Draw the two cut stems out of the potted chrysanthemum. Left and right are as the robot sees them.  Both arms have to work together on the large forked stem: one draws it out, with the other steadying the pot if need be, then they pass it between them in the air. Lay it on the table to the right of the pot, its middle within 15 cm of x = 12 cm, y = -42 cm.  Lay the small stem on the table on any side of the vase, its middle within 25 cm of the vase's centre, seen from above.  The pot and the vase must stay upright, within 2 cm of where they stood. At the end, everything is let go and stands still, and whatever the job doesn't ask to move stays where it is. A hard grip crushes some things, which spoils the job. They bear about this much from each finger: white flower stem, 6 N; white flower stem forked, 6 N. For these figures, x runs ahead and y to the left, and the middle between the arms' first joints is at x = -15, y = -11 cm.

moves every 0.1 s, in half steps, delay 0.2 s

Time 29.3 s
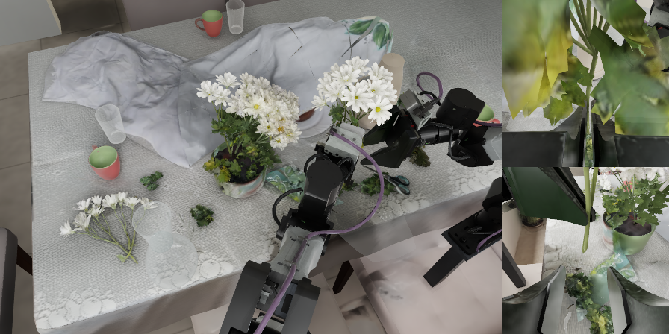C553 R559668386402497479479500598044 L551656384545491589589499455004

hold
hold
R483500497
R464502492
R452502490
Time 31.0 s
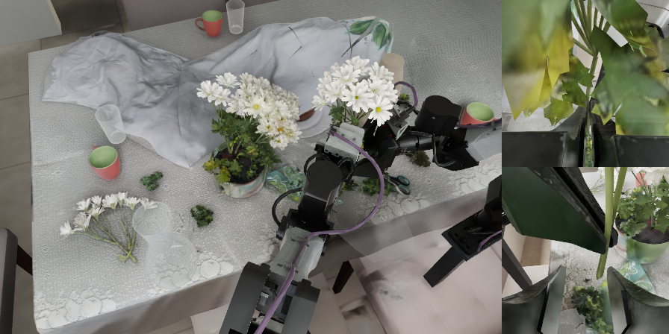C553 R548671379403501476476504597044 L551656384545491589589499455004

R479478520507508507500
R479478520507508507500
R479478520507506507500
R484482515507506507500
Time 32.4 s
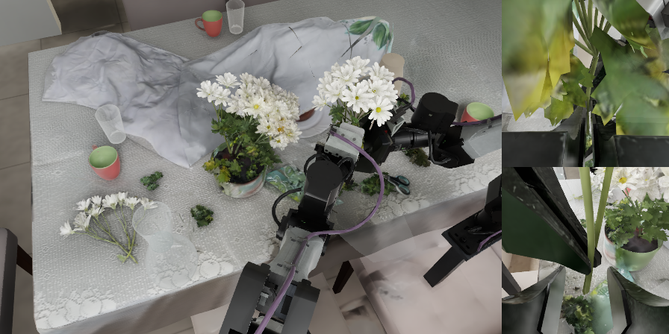C553 R546668382402498480480499598038 L551656384545491589589499455004

R502502500500498500479
hold
hold
hold
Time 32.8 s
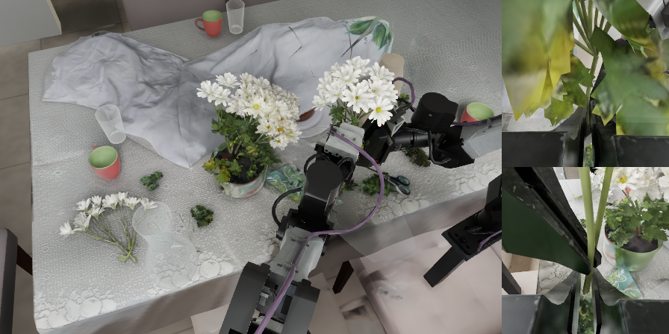C553 R545669382402498480480499598011 L551656384545491589589499455004

hold
R500500498500500500495
R499500496500498500495
hold
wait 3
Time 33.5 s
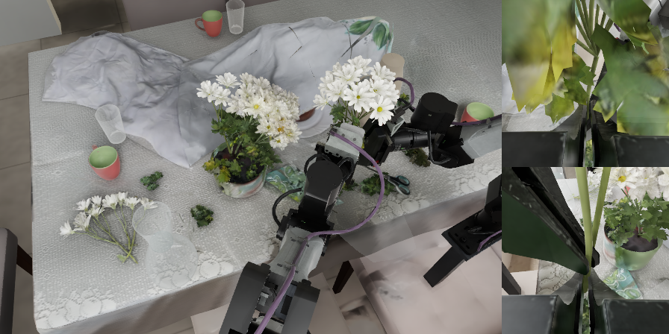C553 R545669382402498480480499598004 L551656384545491589589499455004

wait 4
L500502500500500500527
L500502500500500500527
L500502500500500500517
R501496504 L500504500
R501496506
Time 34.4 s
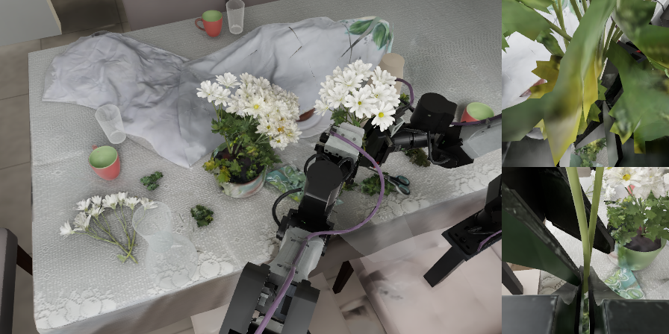C553 R546669382402499478478500598004 L551656384544491589590499456030

R501496504
R522496523500506500500 L488506478
R546494541498506498500 L476508453
R545496537 L478508457
R544508523492510489500 L459514473494492499500
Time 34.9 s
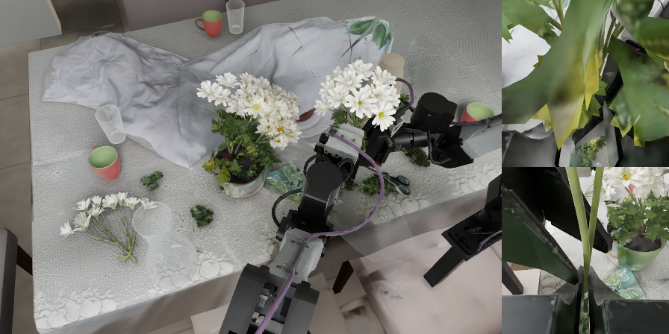C553 R548667386402497481482498598004 L549656380544489589590499455030

R541530503484512478500 L439534490486482498500
R543540503481516473500 L426554492480476499500
R548552508478522467500 L418556496479472497500
R551564516478530463500 L415554500479470495500
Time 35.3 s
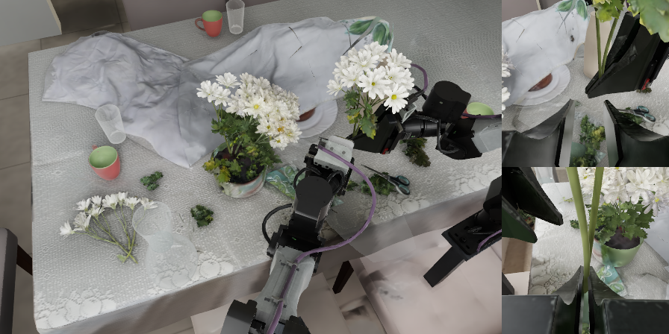C553 R552663388401499485485499599004 L541657377538490592592498462030

R554572521477532461500 L412554505479466493500
R559576522477534461500 L408552510478468492500
R560582520479534459500 L407550516478470492500
R564584518479534459500 L404550518478472492500
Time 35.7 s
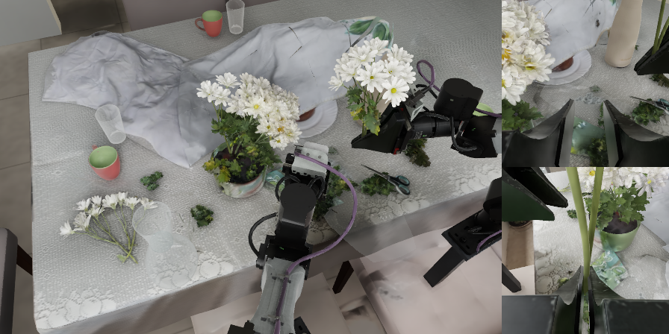C553 R557665389400507494495506600004 L530662378526496597596494474030

R551576514482526467500 L439544510483482493500
R553578513484526466500 L445546513480490491500
R555582513484528464500 L444546518480494489500
R563582514486530464500 L425550523480490489500
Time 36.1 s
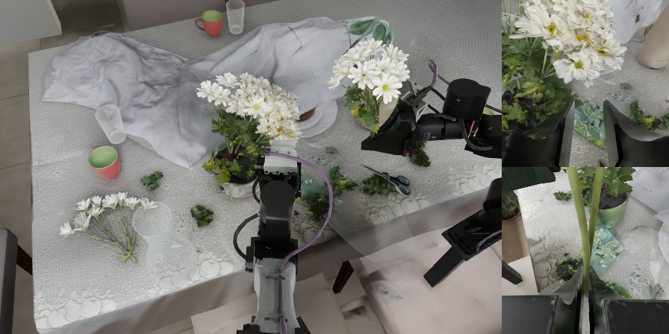C553 R564670391402520506508512599004 L515666380510501599599489490030

R552570509489524469500 L452534518484496491500
R554574509488524467500 L459516521490498491500
R558578508488526466500 L450502529494494491500
R564578507490528463500 L427504537494488491500
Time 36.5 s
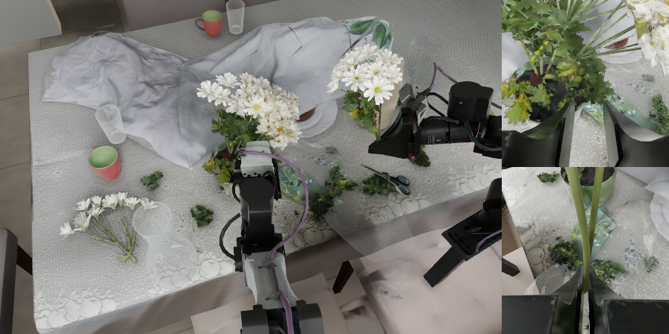C553 R569675393406531515520514597004 L504674382503510599599485498030

R554566505491522471500 L448498531499492492500
R562576508492526465500 L453492534502490498500
R570586506491530459500 L450484543506488501500
R583592508494536450500 L443478546507484503500
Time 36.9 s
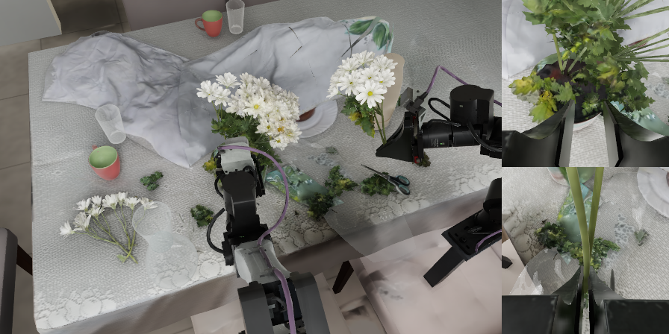C553 R574679394411540522530513595004 L496678385497516599598482506030

R588596507495536446500 L444478542509482503500
R597594510498538443500 L459476531509486503500
R602586513500538443500 L462476527509486503500
R606574514507538444500 L469478520509488503500
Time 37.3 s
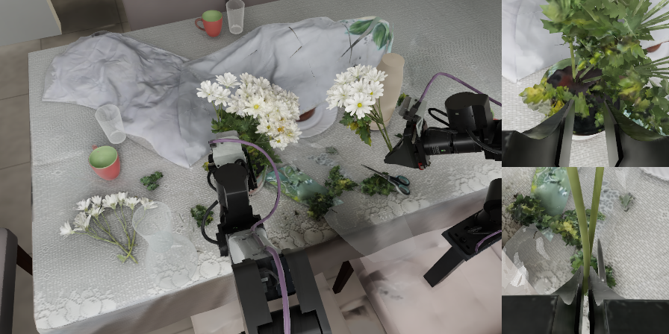C553 R583689396425557533544506590004 L491678389493516598598482510030

R610566514509536444500 L472478517509490503500
R612554515513534445500 L476478516507492503500
R616544517517534444500 L478482514506492501500
R619532518519532444500 L478482514504492501500
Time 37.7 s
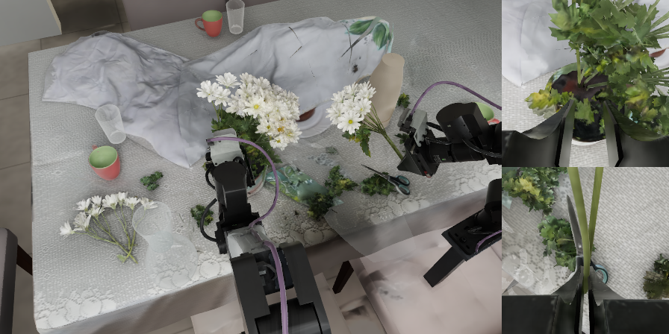C553 R596697397448572546556488582004 L490678390491515599598482512030

R621522518523530443500 L478482514504492501500
R619516518525530443500 L482484511504494501500
R614510517525530443500 L489492506
R602520513523532443500 L496498503
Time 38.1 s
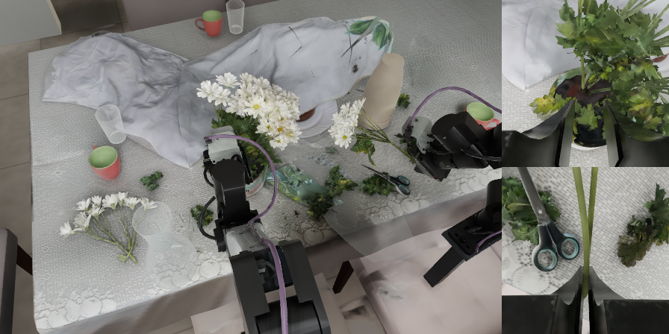C553 R609700399470577557559468574004 L487676392488513598597483514030

R591528511519536446500
R572524508515530457500
R562520508517528467500
R554516505516526473500
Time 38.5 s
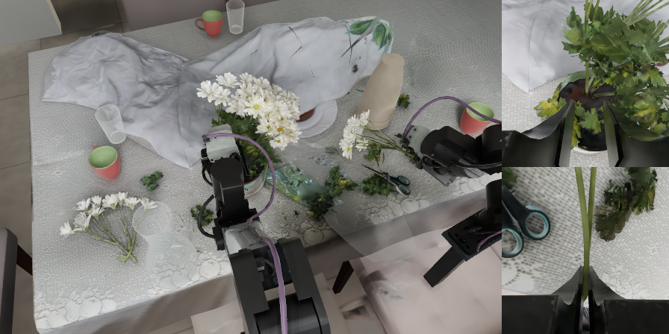C553 R616705399492578562557453567004 L487676392487513598597483515030

R551520501516524473500
R551518501514522473500
R547514502514518477500
R543508505515514481500
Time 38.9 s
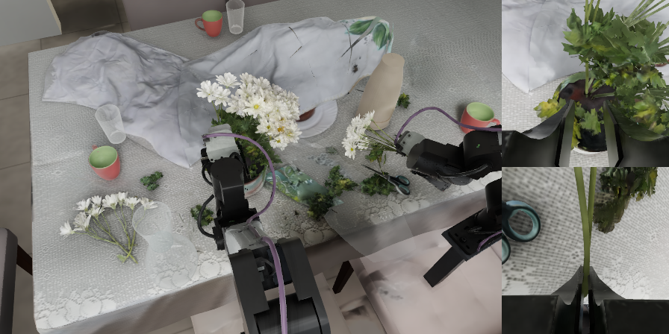C553 R618709399504576564559446561004 L487675392487513598597482515030

R541508505513510484500
R539510505511508484500
R539512505511506484500
R541510505509506484500
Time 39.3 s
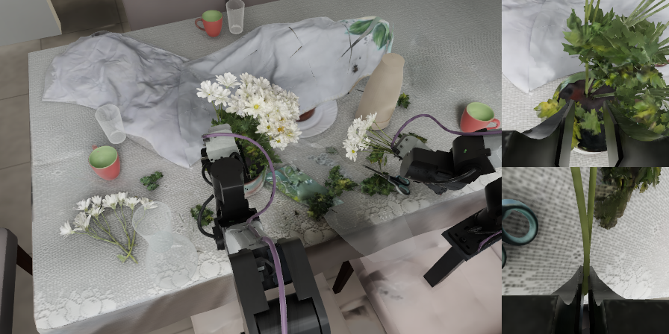C553 R618711399508575565560444557004 L487675392487513598597482515030

R545508504509504482500
R545504504509504482500
R547504504509504482500
R549504504509504480500
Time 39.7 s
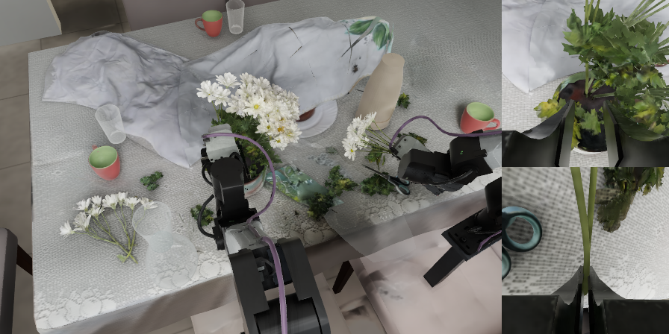C553 R618712399507575566561445556004 L487675392487513598597482515030

R549504502509504480500
R543500503507502483500
R533498501504502485500
R524496500502500489500
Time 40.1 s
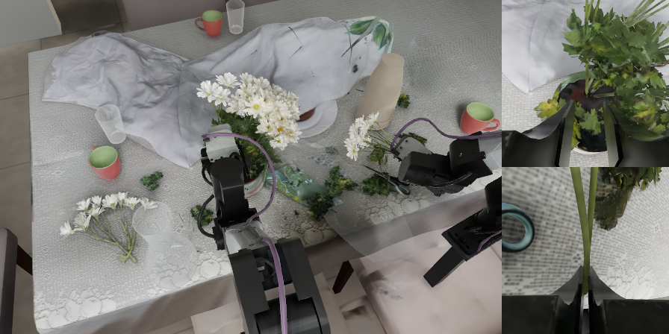C553 R621712400511572568560440553004 L487675392487513598597482515030

R516498499501500492500
R512498498
R506500497
hold
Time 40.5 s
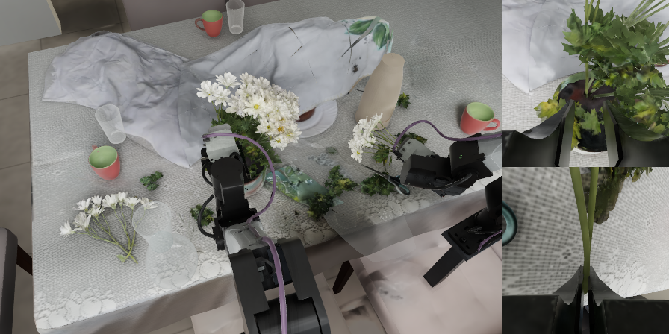C553 R623712400514571569558437552003 L487675392487513598597482515030

hold
hold
hold
R498500498498500502518
R498500498498500502518
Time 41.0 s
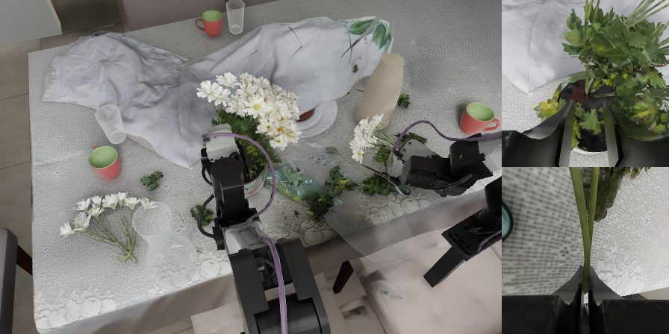C553 R624712399515571569557437553003 L487675392487513598597482515030

R498500498498500502513
hold
hold
hold
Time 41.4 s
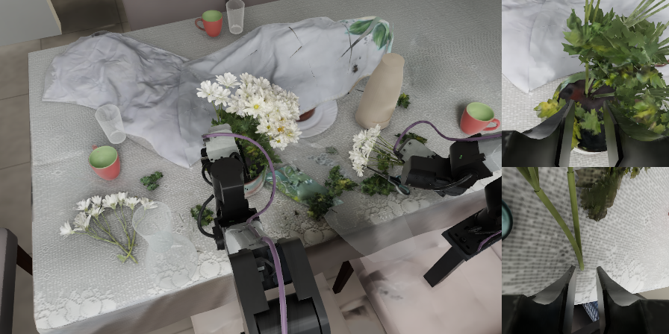C553 R624712399515571569557437553022 L487675392487513598597482515030

R502494486
R505486471
R508476462 L495502517506498501500
R512466461 L492504534511498502500
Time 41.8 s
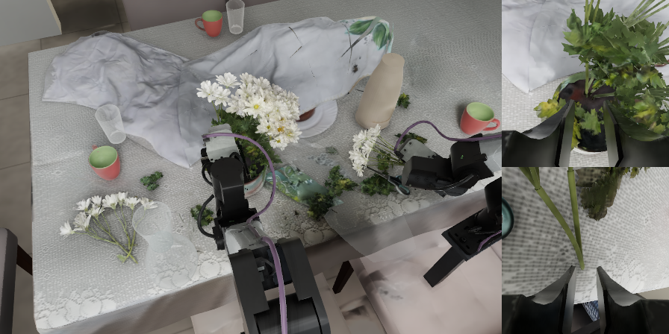C553 R624711398513571569556437554022 L487675392487513598597482515030

R502440465498506502500 L488502547513498502500
R494424466498508502500 L487492545515496504500
R495424472498508502500 L488478539517496503500
R506434477498508498500 L493478530513496504500
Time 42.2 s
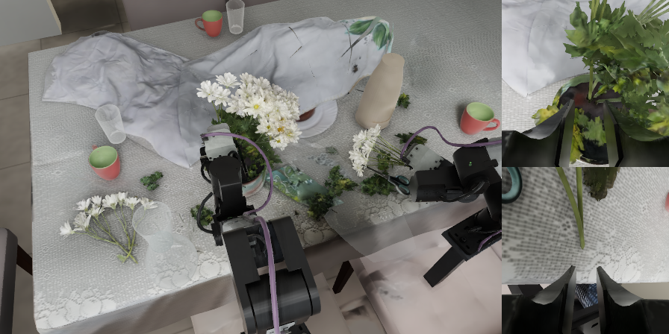C553 R624705392511571570556438555022 L485679397487511599597482515030

R515442481497508496500 L498484523509498503500
R511448484497506496500 L501490516
R508454486498506498500 L500496514
R506462489 L500500510
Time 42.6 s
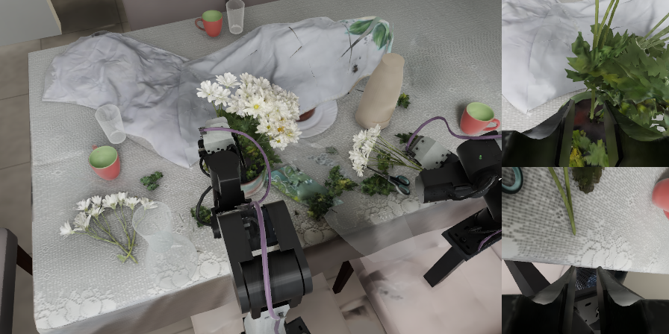C553 R624697390512571569557438554022 L484676402486505599597483515030

R504466489 L502502510
R502468489 L501502508
R500472490 L501502506
R499480492 L502504510
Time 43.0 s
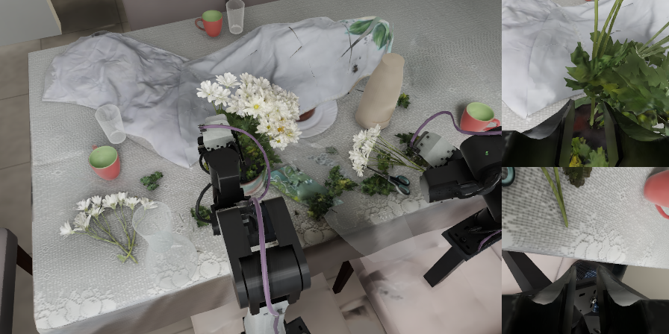C553 R625693389514571569557437553022 L484676403486505599597483515030

R499484494 L500504514
R497488494 L500506514
R495488495 L501504508
R493488495 L503504504
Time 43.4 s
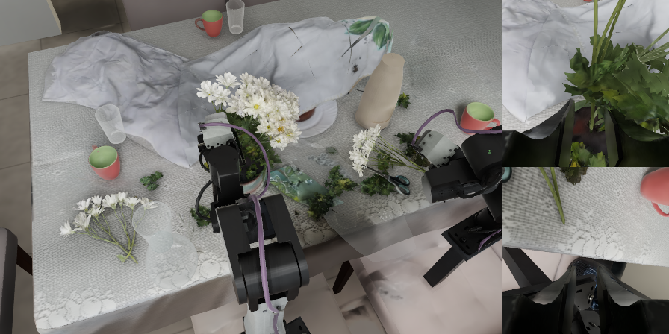C553 R625691388514571569557437553022 L483676405486505599597483515030

R495490495 L502504502
R497494496 L502504502
L502504502
L502504502
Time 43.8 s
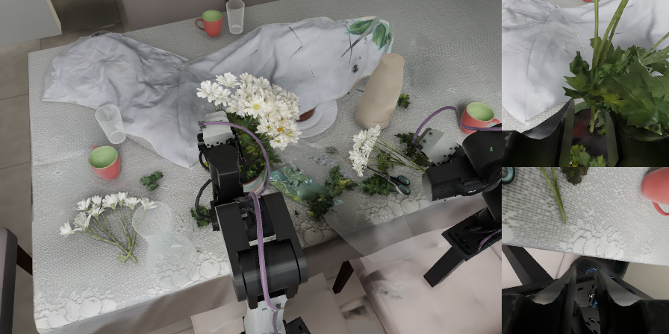C553 R624690388514572569558438553022 L483676405486505599597483515030

hold
hold
L500498500500500500483
L500498500500500500483
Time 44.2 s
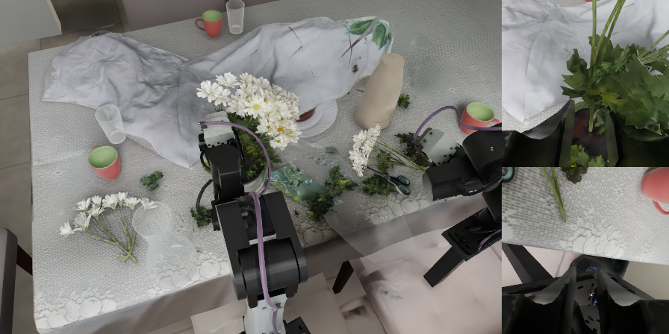C553 R625690388514572568558438553022 L484677405486505599597483515030

L500498500500500500489
hold
hold
hold
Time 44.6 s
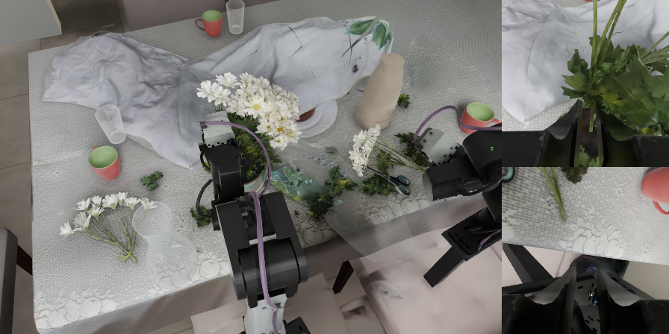C553 R624690388514572568558438553022 L483676405485505599597483515014

L500500500500500500493
L500500500500500500493
hold
hold
hold
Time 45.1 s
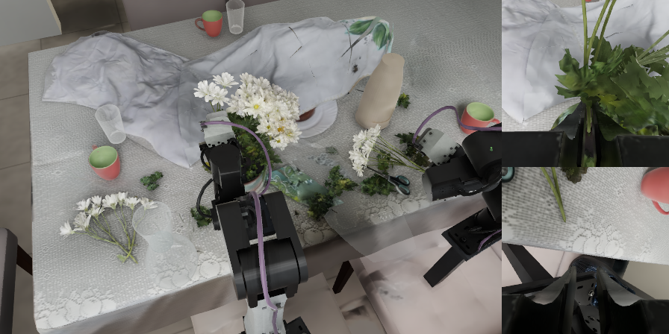C553 R624690388514572568558438553022 L484676405486505599597482515006

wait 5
L496480499
L492458499
L495440472
L498422441
L501440413500500502500
L503486398490500502500
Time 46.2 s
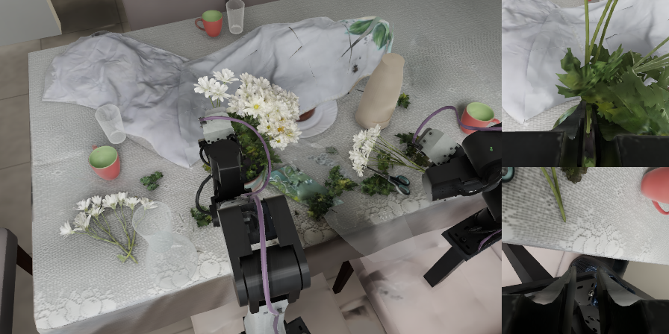C553 R624690388514572568558438553022 L483665402484501599597483516005

L512544394477502498500
L516564426473504496500
L517574430471504497500
L514580429471504499500
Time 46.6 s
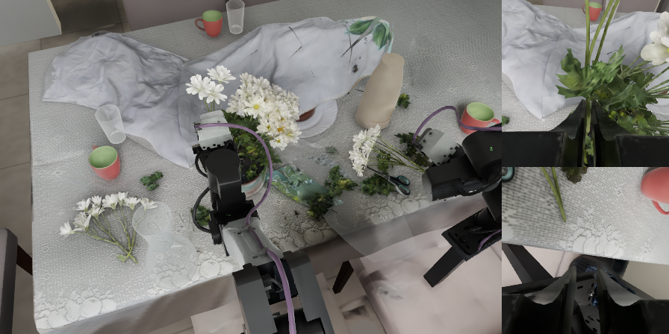C553 R624690388514572568558438553022 L482662390481501598597484519005

L514592414467502499500
L513574433474502500500
L515574435474504500500
L515584431472502501500
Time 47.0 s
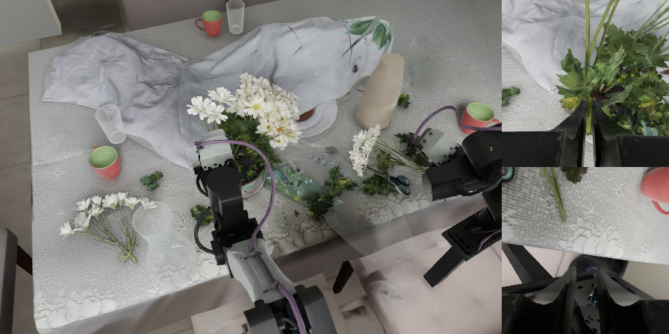C553 R624690388514572568558438553022 L482668380479510597597487523005

L516598418468502501500
L516582436474502500500
L514584439470504503500
L513592435465504506500
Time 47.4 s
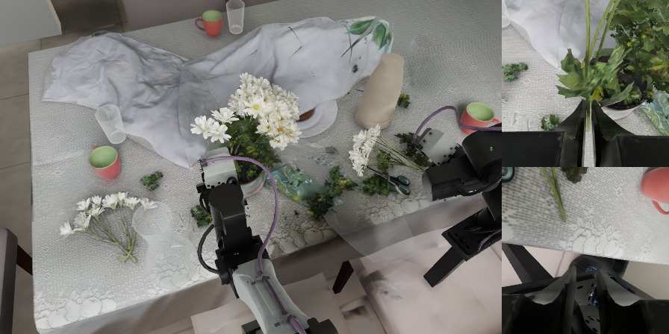C553 R624690388514572568558438553022 L483677371477519595596492525005

L512600427461504509500
L513598431454508514500
L509598436448510519500
L509588446445514524500
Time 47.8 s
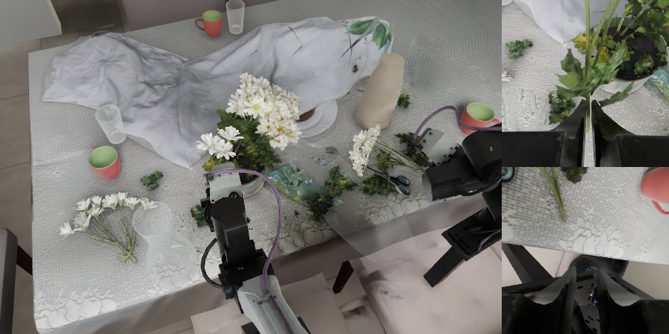C553 R624690388514572568558438553022 L484685364477531592597501524005

L508574454446518527500
L506556462448520529500
L505538471450524531500
L505530471452526530500
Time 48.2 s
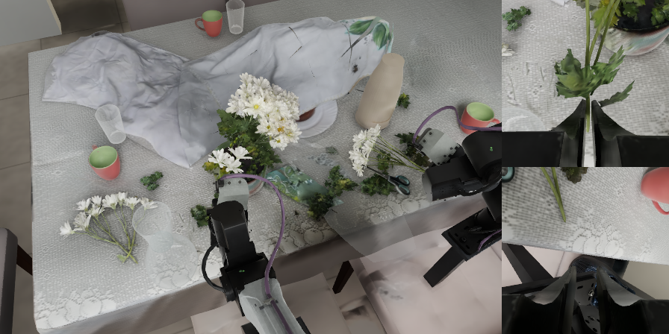C553 R624690388514572568558438553022 L484694359478548585597519515005

L504532467452528530500
L506532464452530530500
L508532462450530529500
L508528462450532529500
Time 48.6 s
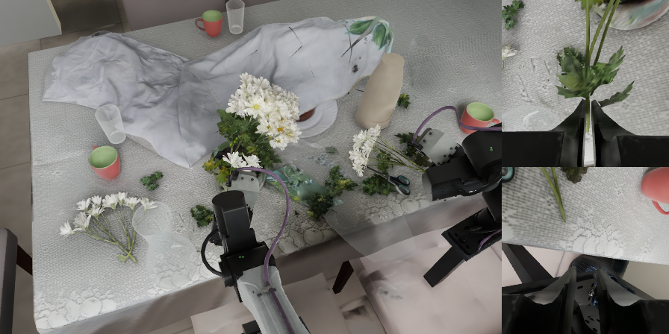C553 R624690388514572568558438553022 L484695358479559578594533500005

L507524460452532528500
L507524458452534526500
L507526456452534526500
L505540461448532527500
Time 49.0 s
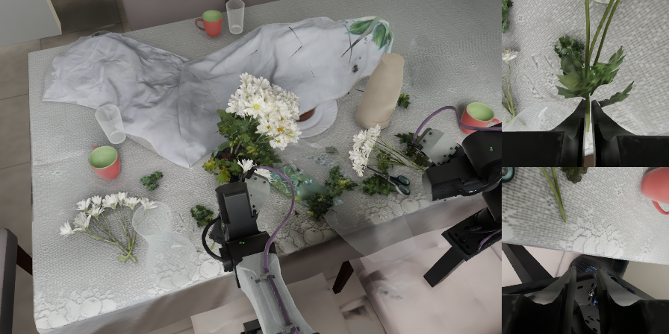C553 R624690388514572568558438553022 L485696355481570569587544480005

L506554462448530527500
L504546467459522519500
L501542469467514518500
L500534474474510515500
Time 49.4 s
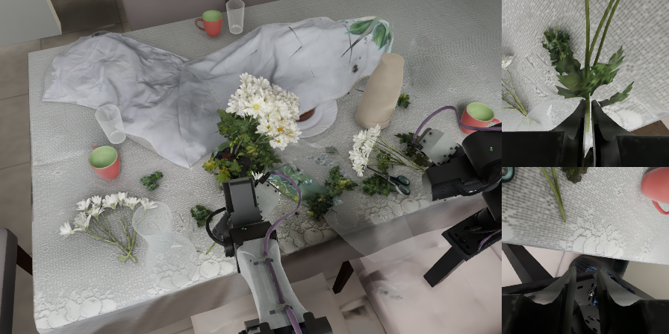C553 R624690388514572568558438553022 L485702353480581555576548457005

L502538477476508514500
L500536478478506512500
L501532480482506511500
L501528482485504509500
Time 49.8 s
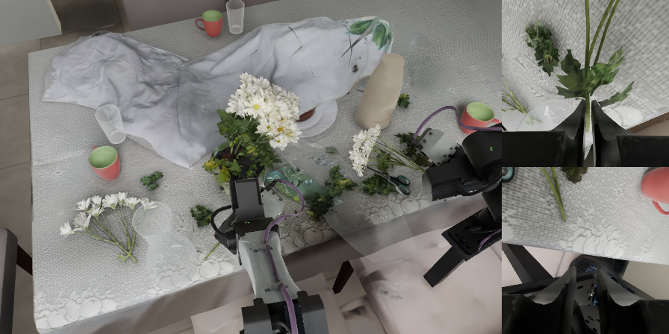C553 R624690388514572568558438553022 L485706352477584549571549450005

L501528482489504506500
L503532479490502504500
L502536477490502502500
L504536473488502500500
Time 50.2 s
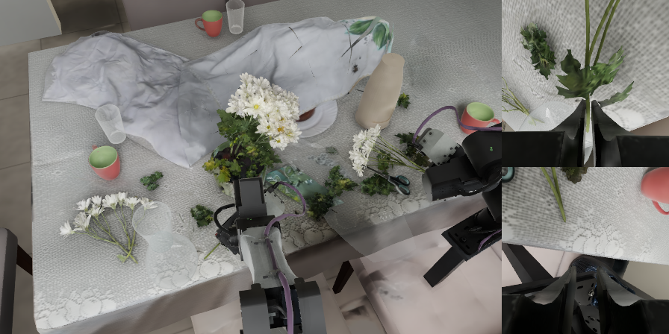C553 R624690388514572568558438553022 L485707353475584548569550449005

L505530473488502500500
L506524475490502500500
L505524473490502500500
L505524473490502500500
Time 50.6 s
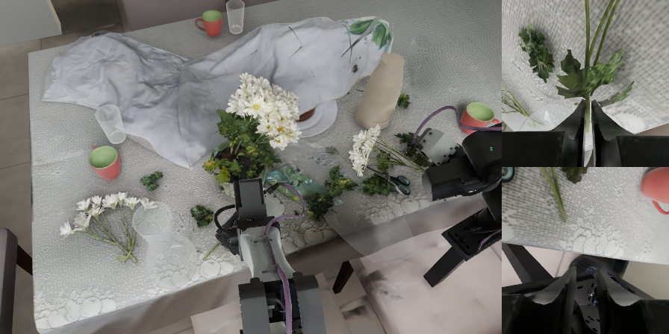C553 R624690388514572568558438553022 L485708353474584548569550449005

L505526471488502500500
L506520475490502500500
L503512483492502499500
L502508487
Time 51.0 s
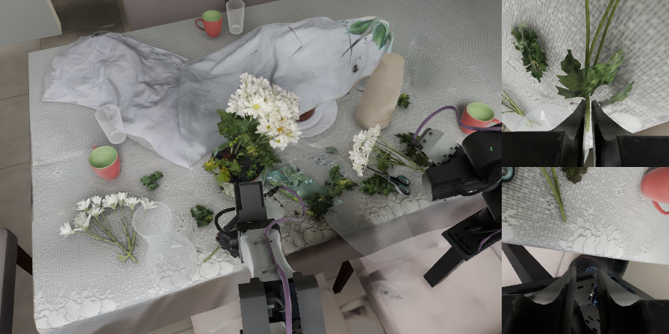C553 R624690388514572568558438553022 L485711351475585546569549447005

L502506489
L502506489
L502506489
L503506491
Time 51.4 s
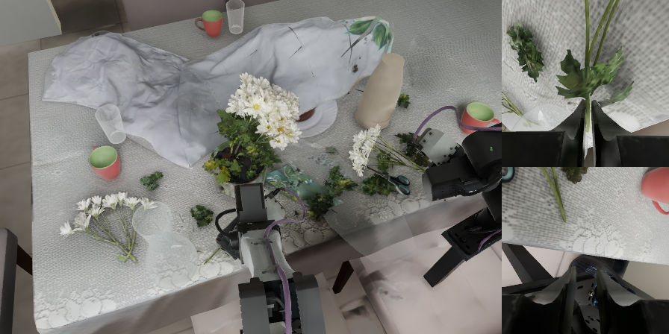C553 R624690388514572568558438553022 L485711351475585546569549446005

L501504492
L501504494
L501504496
L502502498
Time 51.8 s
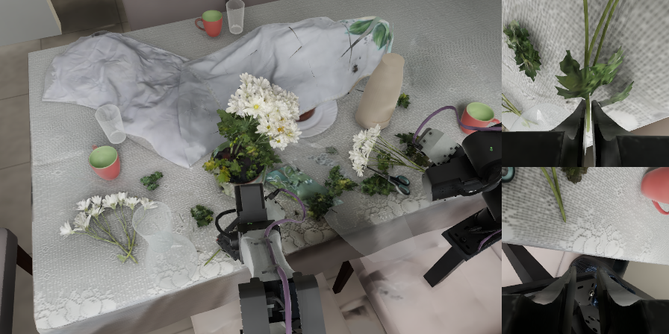C553 R624690388514572568558438553022 L485711350475586545569548446005

hold
hold
hold
hold
